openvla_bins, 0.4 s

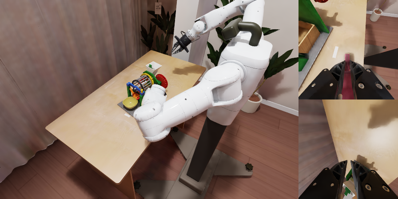R 176 -352 1286, -65 53 54, 63 78 -1, 10. L 83 70 1111, 20 35 92, 91 28 -31, 12. Camera 856, 0 -72 -69

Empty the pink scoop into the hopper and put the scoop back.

128 128 128 128 128 128 27 128 132 132 128 128 128 0
